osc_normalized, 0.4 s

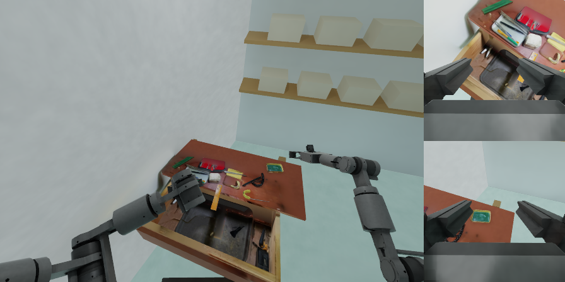R 754 -458 391, 75 0 -67, -1 -100 -2, 74. L 565 125 368, 43 11 -90, 25 -97 1, 74. Base. Camera 108 1 1122, 71 0 -70, -1 -100 -1

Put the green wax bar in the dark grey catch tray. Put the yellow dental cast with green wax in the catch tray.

[0.000, 0.000, 0.000, 0.000, 0.000, 0.000, -1.00, 0.000, 0.000, 0.000, 0.000, 0.000, 0.000, -1.00, 0.124, 0.030, -0.002]
